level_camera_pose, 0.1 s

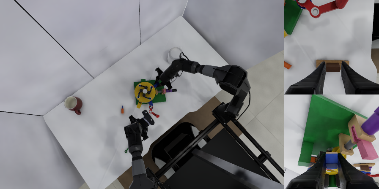R 95 933 251, -44 86 -26, 53 1 -85, 18. L -8 905 1, 14 99 9, 61 -1 -79, 27. Camera 1022, 0 98 20, 100 0 0
R524733313456586474553501415018 L498726250514599509561499421027

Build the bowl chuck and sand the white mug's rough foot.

R524733313456586474553501415008 L487733238513599511569499428026
